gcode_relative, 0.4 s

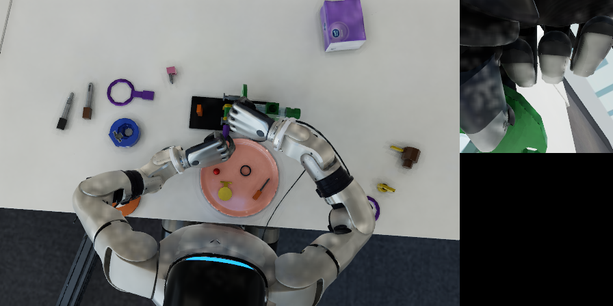R 328 -14 130, 72 11 -69, 6 -99 -9, 9, tips -8 -87 121, -11 -109 121, -1 -82 78, 13 -84 73, 29 -88 66. L 274 23 31, 59 -38 -71, -5 -90 43, 14, tips 22 78 130, 19 104 130, 20 80 83, 32 82 74, 44 86 63. Camera 132 -11 899, 12 2 -99, 13 -99 0

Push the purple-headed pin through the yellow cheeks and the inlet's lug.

T1 G91 G1 X0.3 Y-0.4 Z0.0 A0.0 B0.0 C0.0 S0.0
T2 G91 G1 X8.4 Y0.4 Z0.1 A0.0 B0.0 C0.0 S0.0
